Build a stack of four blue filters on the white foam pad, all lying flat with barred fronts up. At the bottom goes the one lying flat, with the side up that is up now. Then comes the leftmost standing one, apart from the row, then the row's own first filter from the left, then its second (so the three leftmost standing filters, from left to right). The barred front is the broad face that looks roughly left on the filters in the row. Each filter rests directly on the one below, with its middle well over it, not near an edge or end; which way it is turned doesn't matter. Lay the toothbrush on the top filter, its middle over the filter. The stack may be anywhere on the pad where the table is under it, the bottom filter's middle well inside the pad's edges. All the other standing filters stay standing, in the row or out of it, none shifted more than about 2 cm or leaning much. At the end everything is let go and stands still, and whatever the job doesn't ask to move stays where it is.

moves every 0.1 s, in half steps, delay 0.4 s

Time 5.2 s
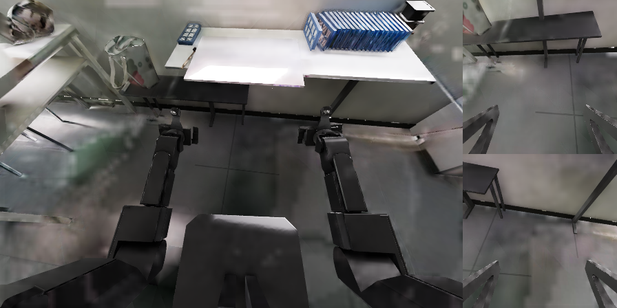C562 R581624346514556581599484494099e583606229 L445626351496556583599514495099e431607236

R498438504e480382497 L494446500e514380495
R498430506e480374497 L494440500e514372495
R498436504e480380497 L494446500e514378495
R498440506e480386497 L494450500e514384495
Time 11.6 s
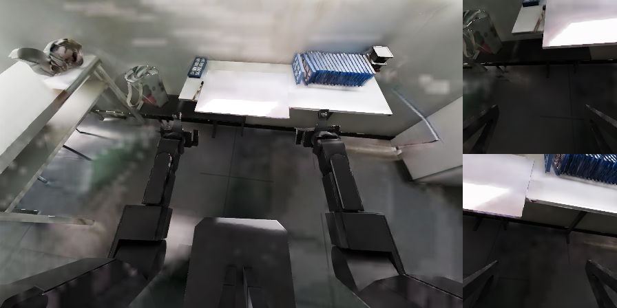C562 R580621346513554583599484495099e582601229 L444625351496556583599515495099e431601235

R500468498e498462498 L500466500e502462500
R500470500e498468498 L500472500e502468498
R500476500e498474498 L500476500e502474500
R498482500e498480498 L500482500e502480500
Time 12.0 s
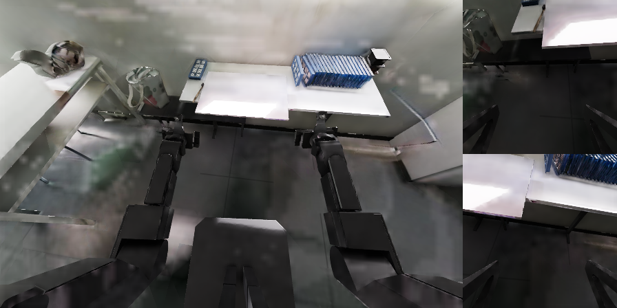C562 R586626346513555583599484495099e587602229 L450630351496556583599515495099e438603234

R498488500 L500488502
R498492500 L502494502
R498496502 L502496502
R498496502 L500496502
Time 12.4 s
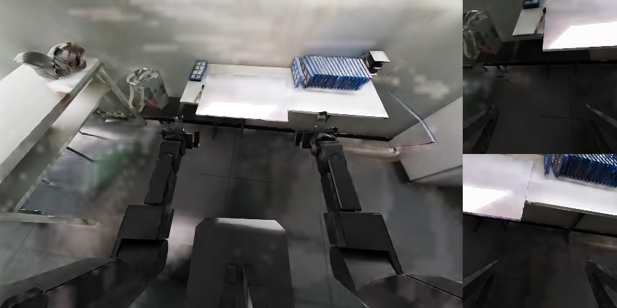C561 R580632350513555583599484495099e581609233 L443636354495556583599515496099e432609238

R498494500 L502496502
R498494502 L500496502
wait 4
R489496480492500504500 L484498505492500498500
R478492459482500507500 L468498507484502499500
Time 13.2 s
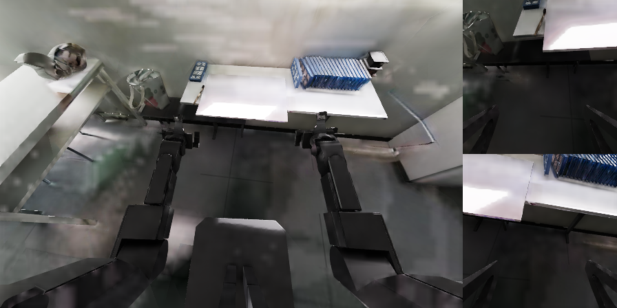C561 R580632350513555583599484495099e581609233 L443636354495556583599515496099e432609238

R466480445480500511500 L447488516480502497500
R458470444481500515500 L423482525478500499500
R466470461488500512500 L427484523486498503500
R470470459488502510500 L435490517482500501500
R466478445478502513500 L436500510472502497500
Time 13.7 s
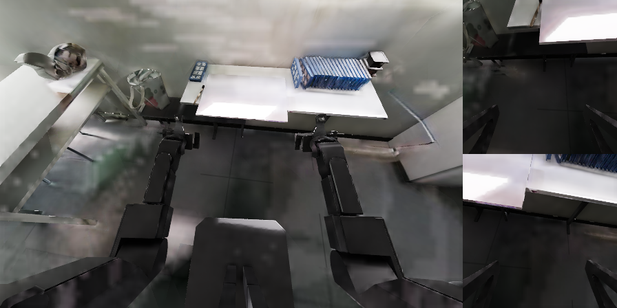C561 R578634344512564576599486496099e581609231 L443638353499564577599511492099e431609239

R466476457488500512500 L431490519482498501500
R473476467490500510500 L421484523480498501500
R477482463486502509500 L431496515472502497500
R481480477494500506500 L433492517482498501500
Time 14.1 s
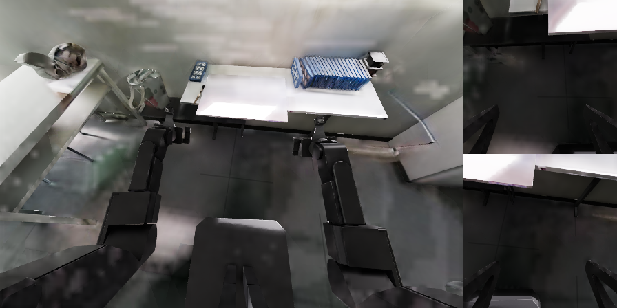C561 R572632333508577564600493497099e578610226 L434637355502576566599508488099e424605246

R488486490 L437488514486498501500
R494490500 L452498506482502499500
R496492500 L444494510484498501500
R496492500 L450488512488498498500
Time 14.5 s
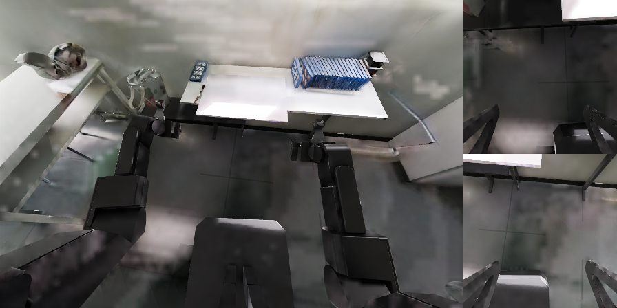C561 R567630325504583555600498496099e575611224 L423636359503585553599505486099e417600255

R496492500 L466492507492498500500
R496492500 L468496503492498500500
R498494500 L470496501492500500500
R498496500 L464490505494498500500
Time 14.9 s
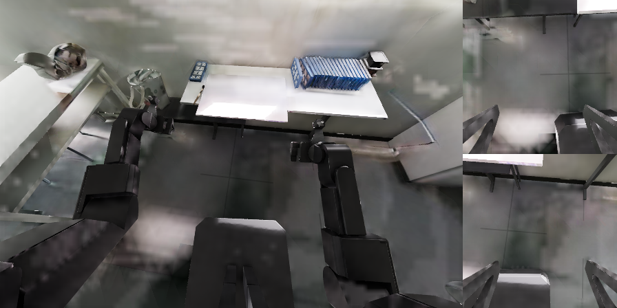C561 R567629325503584555600498496099e575611223 L416635360505590543599502484099e413596261

L464490505494498500500
L466492505492500500500
L470492503492500500500
L476492503
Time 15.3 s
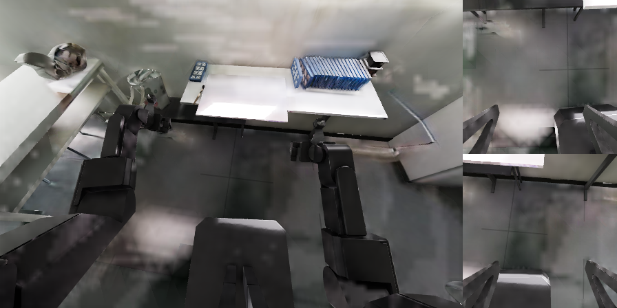C561 R566628325503583555600499497099e575611223 L413636361506592538599500484099e411594264

L482492501
L484494499
L484494501
L484492501
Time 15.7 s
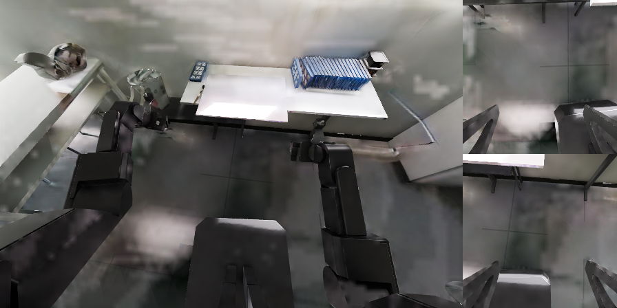C561 R566628325503583555600499497099e575611223 L410635362506594534599499484099e410591266

L486492501
L494494502
hold
hold
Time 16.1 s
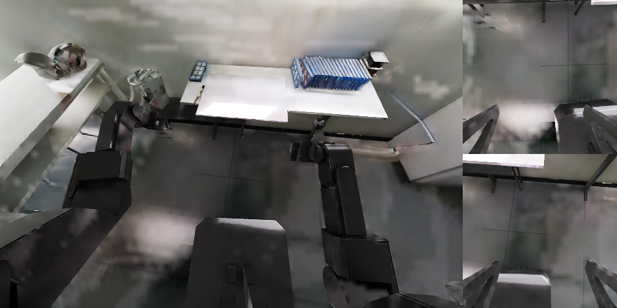C561 R566628325503583555600499497099e575611223 L410635362506594534599499484099e409591267

hold
B505499500
B510499500
B515498500
B518497500
B520496500
B520495500
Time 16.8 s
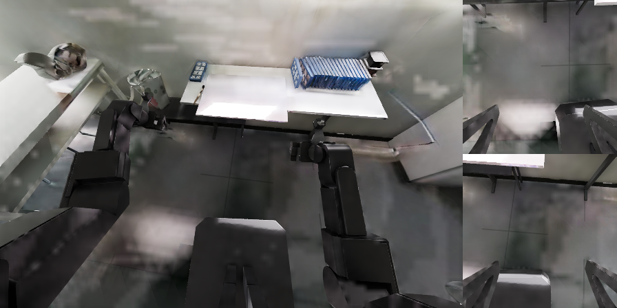C561 R566628325503583555600499497099e575611223 L408635362506594534599500484099e409590267

B520495500
B520495500
B520496500
B520496500
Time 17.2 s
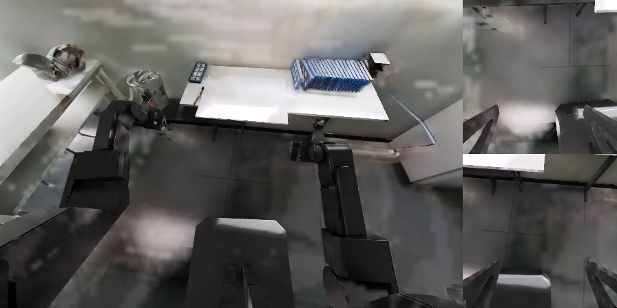C561 R566626324503583555600499495099e573608222 L409632363506594534598500483099e407588268

B520496500
B520495500
B520495500
B520495500
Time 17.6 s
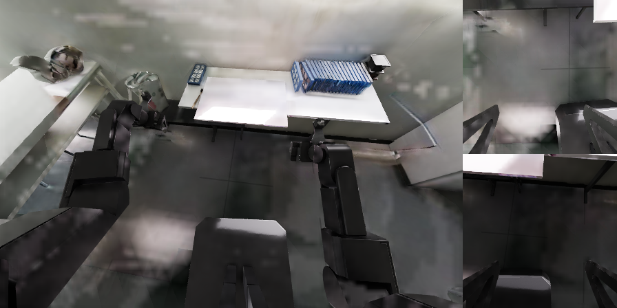C562 R566626319503583555600499496099e575608217 L409632357506594534599500484099e409588262

B520495500
B520496500
B520496500
B520496500
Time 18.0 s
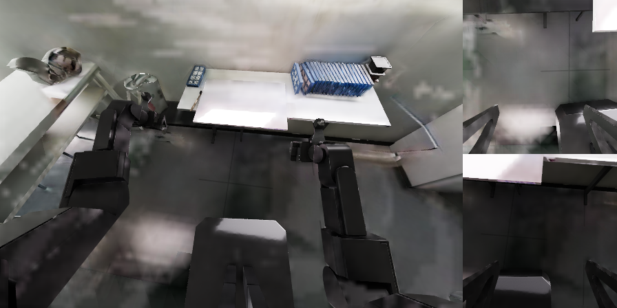C563 R567628319503583555600499496099e575610217 L410634358506594534599500483099e409590263

B520495500
B520495500
B520495500
B520495500
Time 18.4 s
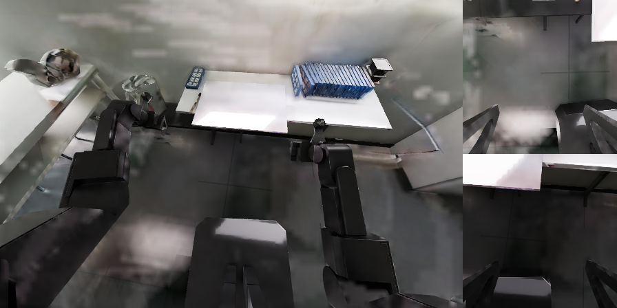C561 R567627322503583555600499495099e574609220 L410633362506594534599500483099e408588267

B520496500
B520496500
B520496500
B520495500
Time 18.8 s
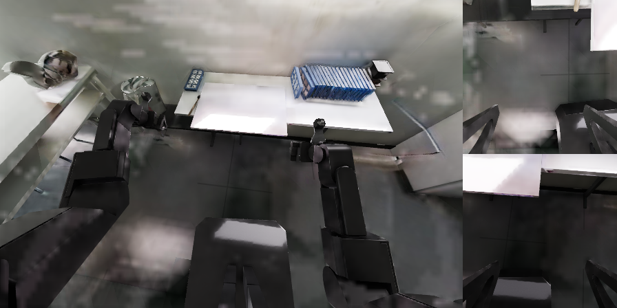C562 R563626321503583555600499496099e572608219 L406632359506594534599500484099e406588264

B520495500
B520495500
B520495500
B520496500
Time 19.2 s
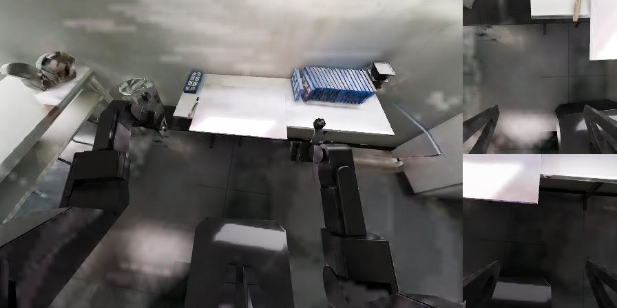C562 R564627323503583555600499496099e572609221 L407633361506594534599500483099e406589266

B520496500
B520496500
B520495500
B520495500
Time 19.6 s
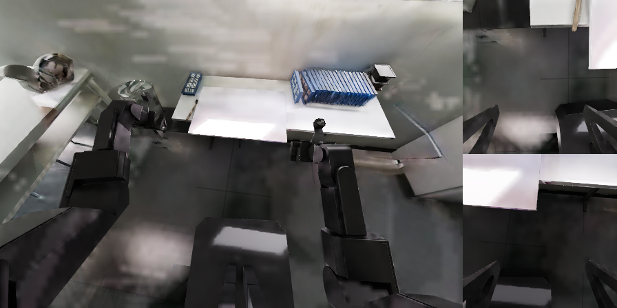C562 R568625322503583555600499496099e576607220 L411631360506594534599500484099e410587265

B520495500
B520495500
B520495500
B520496500
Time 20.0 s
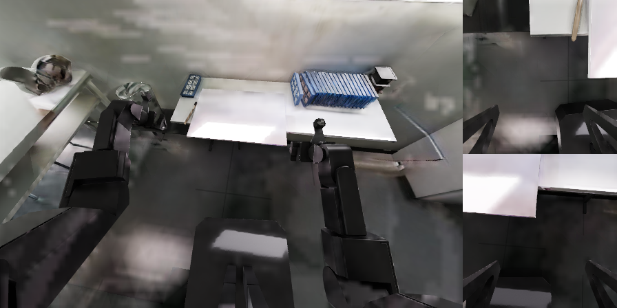C562 R566626324503583555600499496099e575609222 L409632362506594534599500484099e409588267

B520496500
B520496500
B520495500
B520495500
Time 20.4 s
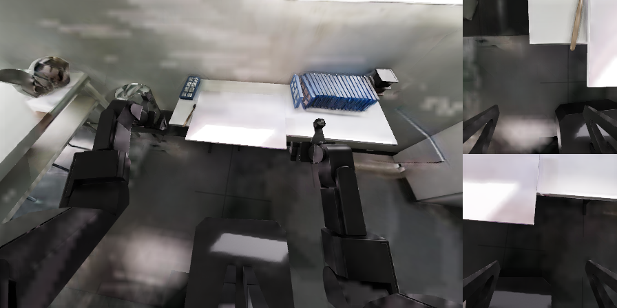C562 R561628318503583555600499497099e569610217 L403634356506594534599500484099e403589261

B520495500
B520495500
B520496500
B520496500
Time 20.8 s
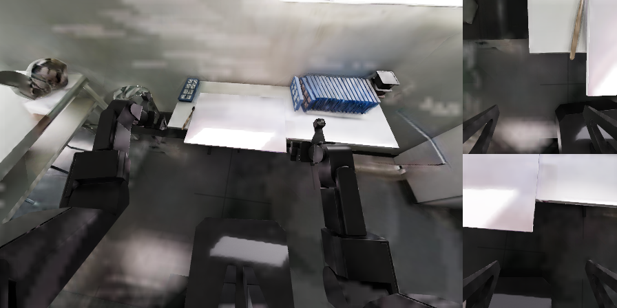C562 R565626322503583555600499496099e574608220 L408632360506594534599500484099e408588265

B520496500
B520495500
B519495500
B519495500
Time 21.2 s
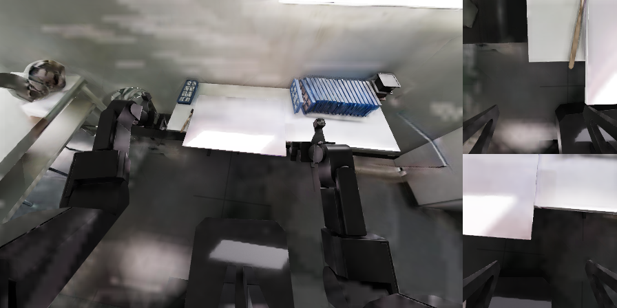C562 R567627321503583555600499495099e575609219 L410633360506594534599500483099e409589265

B520495500
B520496500
B520496500
B520496500
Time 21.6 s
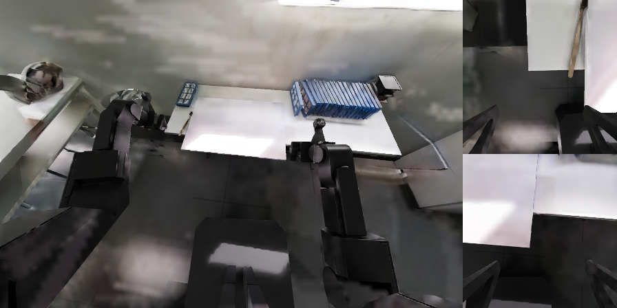C562 R565626321503583555600499496099e573608219 L408632359506594534599500483099e407588265

B520495500
B520495500
B520495500
B520495500
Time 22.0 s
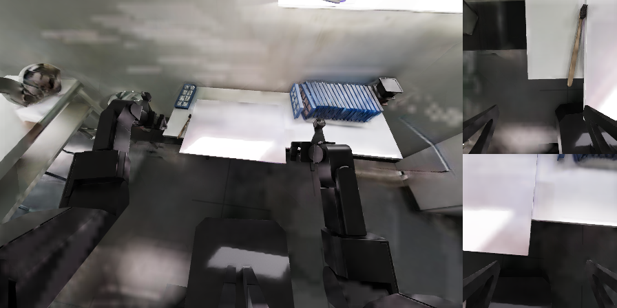C562 R565628325503583555600499496099e573610223 L408634363506594534599500483099e407590268

B520495500
B520496500
B520496500
B520496500
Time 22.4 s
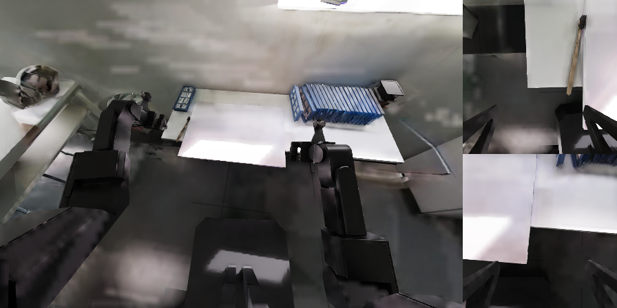C563 R569624322502583555600499497099e578607221 L411631359506594534599500484099e412586264

B520495500
B520495500
B520495500
B520495500
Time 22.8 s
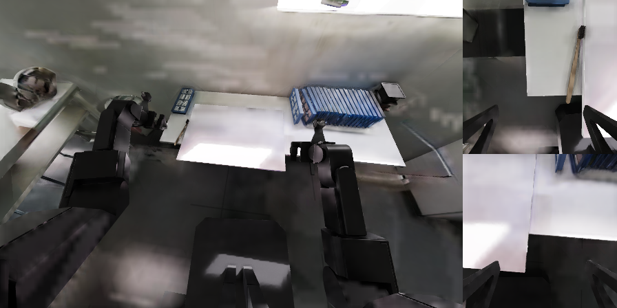C562 R569625321503583555600499496099e578608219 L412631358506594534599500484099e412587263

B520496500
B520496500
B520496500
B520495500
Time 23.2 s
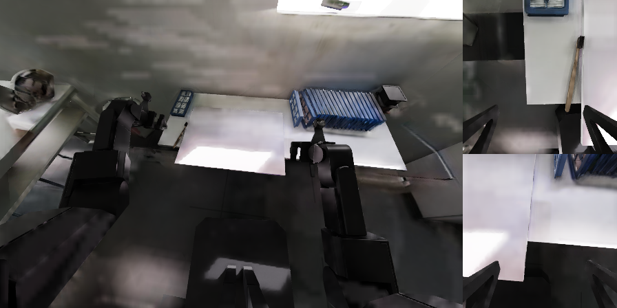C561 R570623321503583555600499496099e579606220 L413630359506594534599500484099e413585264

B520495500
B520495500
B520495500
B520495500
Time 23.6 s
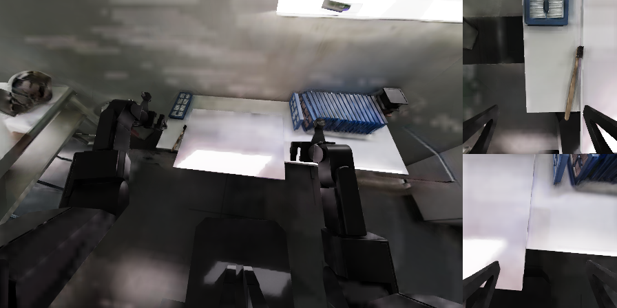C562 R567627322503583555600499497099e575609220 L409633359506594534599500484099e409589264

B520496500
B520496500
B520496500
B520495500
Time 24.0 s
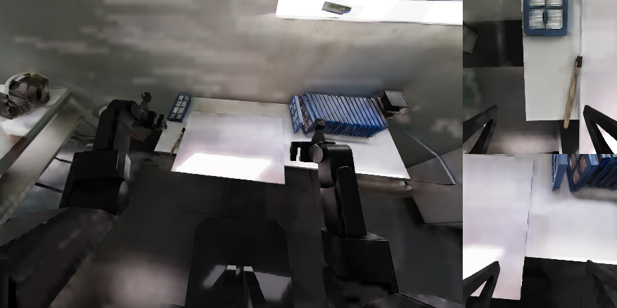C562 R563626324503583555600499495099e570608222 L406632364506594534598500482099e404588269

B520495500
B520495500
B520495500
B520496500
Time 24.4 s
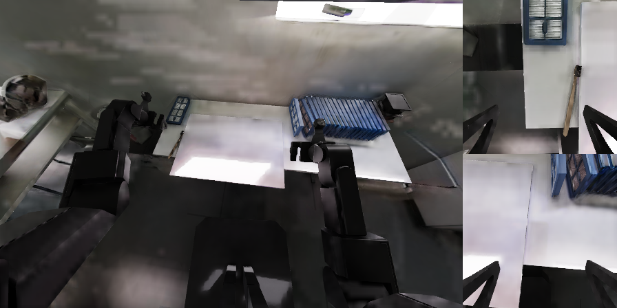C562 R570627322503583555600499497099e578610220 L412633359506594534599500484099e412589264

B520496500
B520496500
B520495500
B520495500
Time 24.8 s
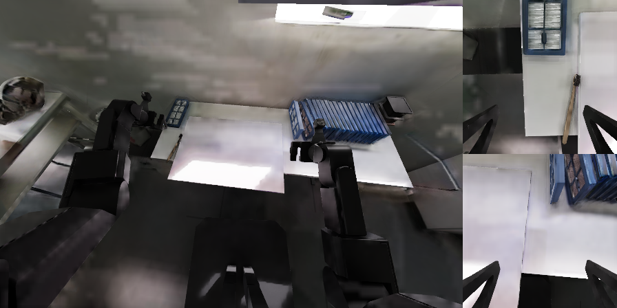C561 R569628318503583555600499496099e577611216 L412635356506594534599500484099e411590261

B520495500
B520495500
B520496500
B520496500
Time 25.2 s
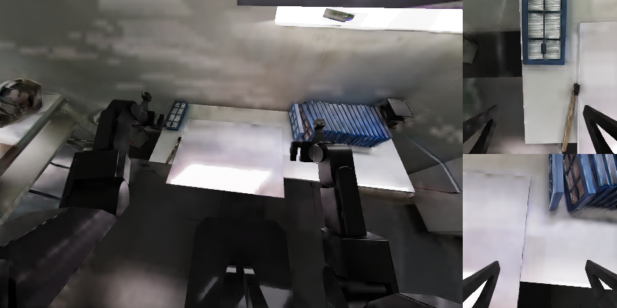C562 R567626321503583555600499496099e575608219 L410632359506594534599500483099e409588264

B520496500
B520495500
B520495500
B520495500
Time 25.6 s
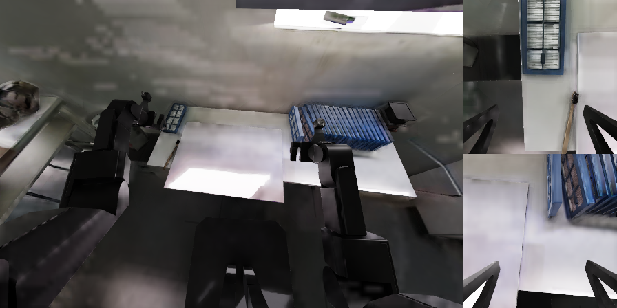C562 R567627321503583555600499497099e576610219 L409634358506594534599500484099e409589263

B520495500
B519496500
B519496500
B520496500
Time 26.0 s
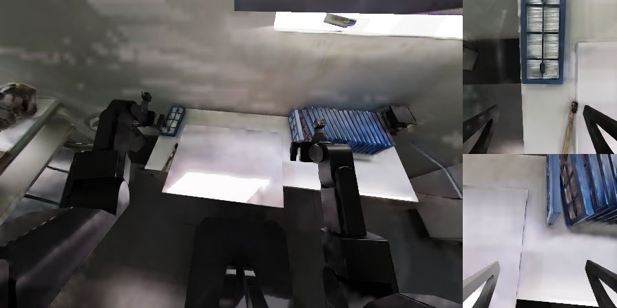C562 R566624316502583555600499497099e575607214 L409631352506594534599500484099e409586257

B520495500
B520495500
B520495500
B520495500
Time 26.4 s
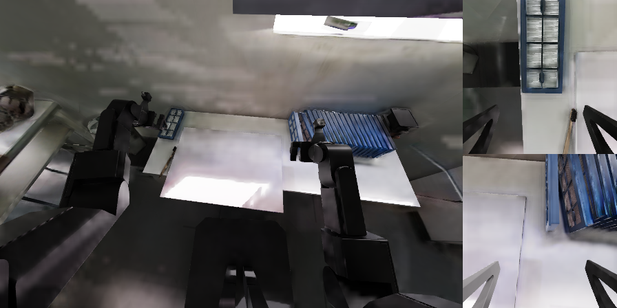C561 R568625321503583555600499496099e577608219 L411631359506594534599500484099e411587264

B520495500
B520496500
B520496500
B520496500
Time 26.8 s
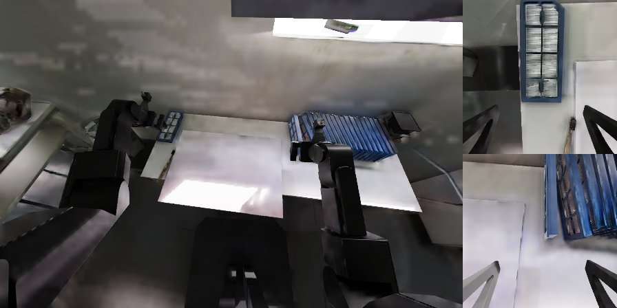C562 R567627320503583555600499496099e576609218 L410633358506594534599500484099e409589263

B520495500
B520495500
B520495500
B520495500
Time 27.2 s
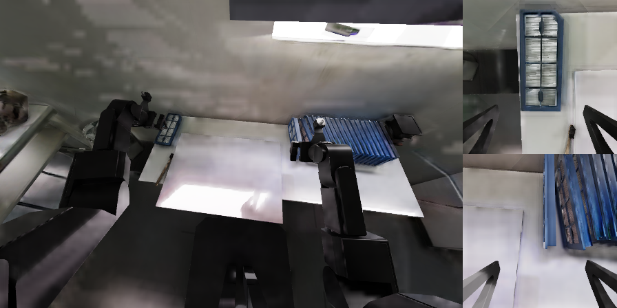C561 R570624322502583555600499498099e580607220 L412631357505594534599500485099e413586262

B520496500
B515496500
B510497500
B505498500
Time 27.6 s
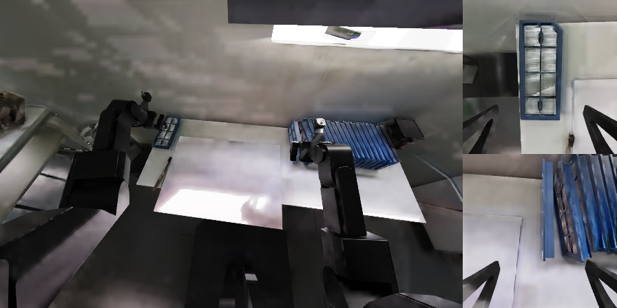C562 R567626320503583555600499496099e575608218 L409632358506594534599500484099e409588263

hold
hold
hold
R500506506500502500493 L500514510
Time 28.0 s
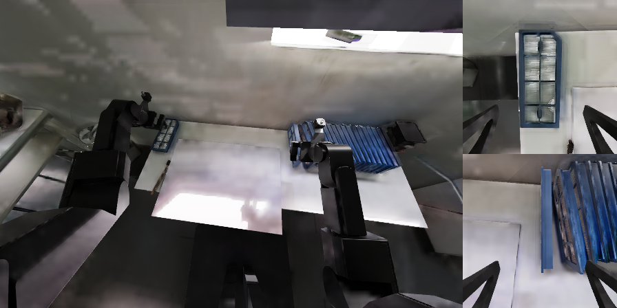C562 R567626320503583555600499496099e575608218 L409632358506594534599500484099e409588263

R503514512500502500493 L503530522
R503522518498500502480 L503546530
R503530520496500502483 L507546530498502500500
R503524518498502500493 L513540519
R503522514498502500484 L517540511
R503522514498500500484 L519538511
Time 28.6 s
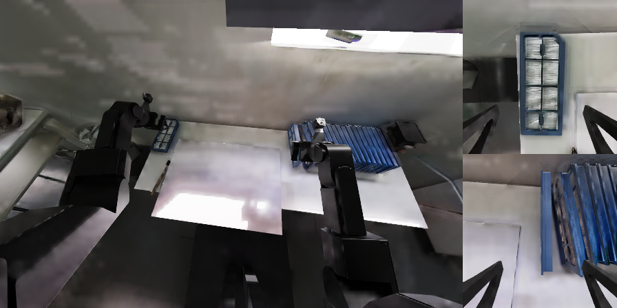C562 R567626321503583556600499496087e575608218 L408636361506594535599500484099e409586265

R501520514496500500493 L521532511
R501518512 L520526509
R500514510 L518518507
R500514508498502502492 L518514505
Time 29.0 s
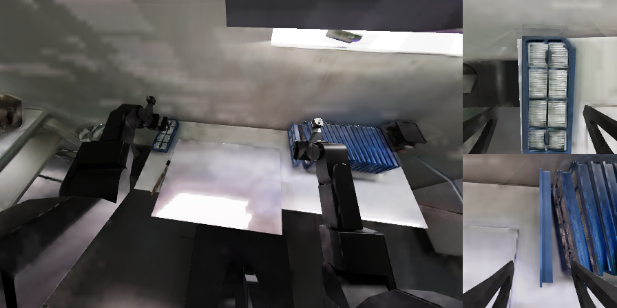C562 R567630324503583556600499495062e575608220 L407643365505594535599500484099e410583271

R500514508498502500492 L518514505
R500514510 L518516507
R498514510 L520516507
R498512508 L520512505
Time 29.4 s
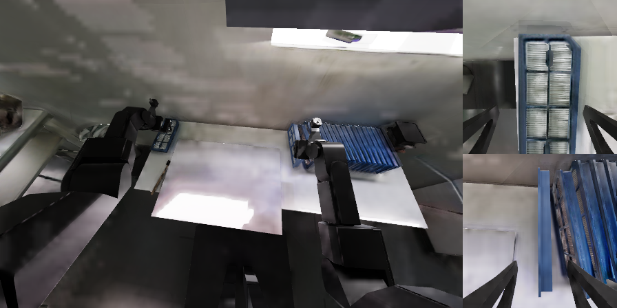C562 R568632325503583555600499495056e575608222 L407647365505594534599500484099e410582274

R496510504 L518506503
R496506504 L520504505
R496506504 L518500507
R496506504 L518500507
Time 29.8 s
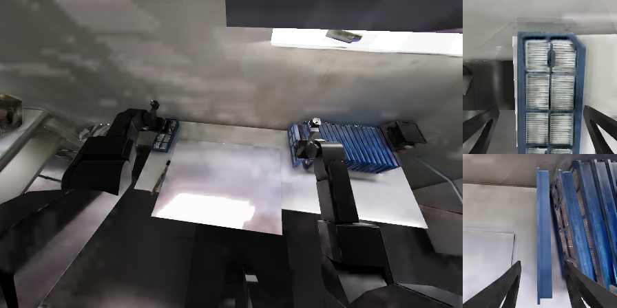C562 R568633327503583555600499495049e575608223 L407650366505594534599500484099e411581275

R496506502 L520498507
R498504500 L520498507
L516498507
L506496506
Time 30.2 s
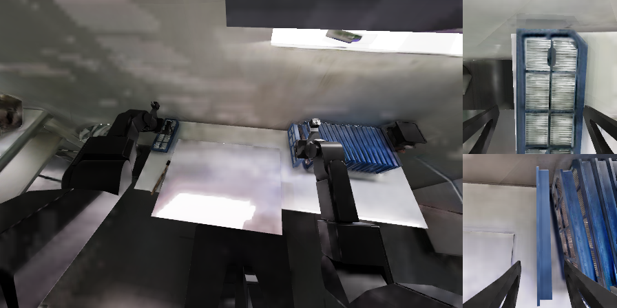C562 R568634327503583555600499495049e575608223 L407651365505594534599500484099e411581276

L500496502
hold
hold
hold
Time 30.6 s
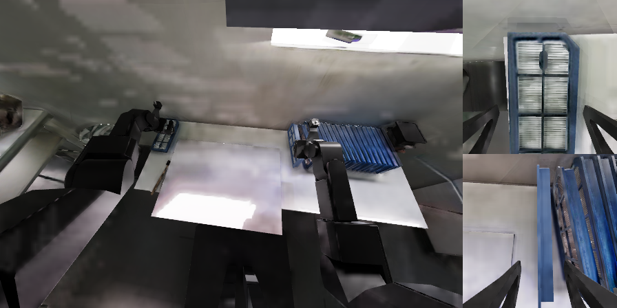C562 R568634327503584555600500494049e575608223 L410651366506594534599500483099e412581276

R500512502 L500508498
R500522502 L502514498
R500528496 L504516496
R500518496 L504508500
R500516494 L504506502
R500516496 L502504502500502500500
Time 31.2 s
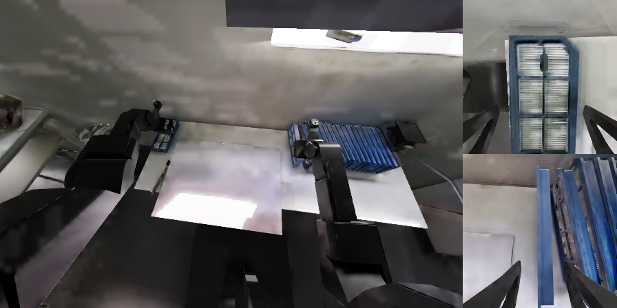C562 R568635328504583556600499494049e575608223 L409651367506594534599500483099e412581277

R500520494 L504508500
R500520494 L504508500
R500520494 L504508500
R498516494 L504504502
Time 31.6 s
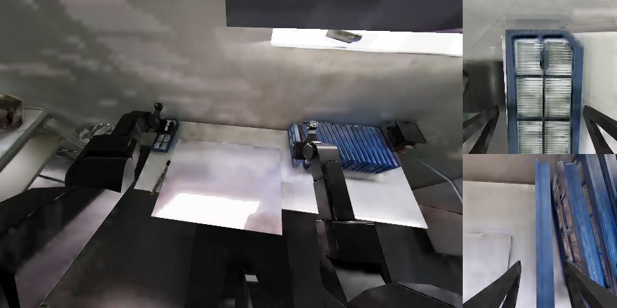C562 R569638328504583556600500494049e574608223 L410653366506594534599500483099e412580278

R498510492 L504502502
R500506494 L504500502
R500504494 L504498502
R500504494 L504498502
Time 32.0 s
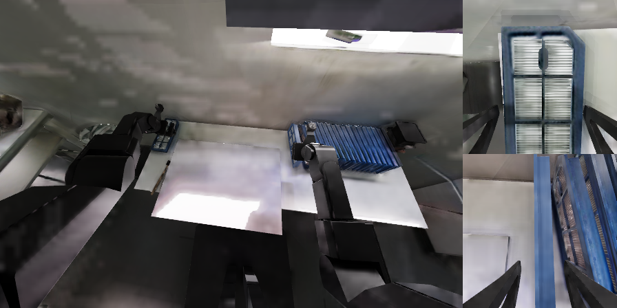C562 R569641328504583556600499494049e574608223 L410655366506594534598500482099e413580278

R500504494 L504498502
R500504494
R500504494
R500502496
hold
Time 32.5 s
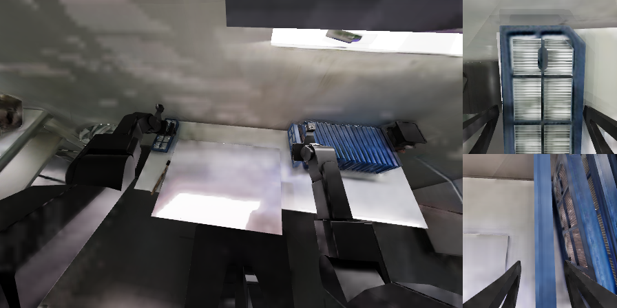C562 R569642328504583556600500494049e574608223 L410655366506594534598500482099e413579279

hold
hold
L500498500502500500473
L500498500502500500473
